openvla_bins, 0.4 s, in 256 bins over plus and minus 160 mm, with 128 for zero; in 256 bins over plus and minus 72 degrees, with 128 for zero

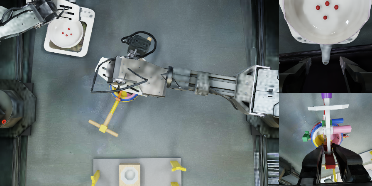R -45 -26 712, 0 7 100, 89 45 -3, 18. L -237 -271 761, 9 -43 90, -98 -18 1, 51. Camera 849, 0 -7 -100

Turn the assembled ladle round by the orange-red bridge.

126 133 127 128 126 87 17 128 128 128 128 128 128 212
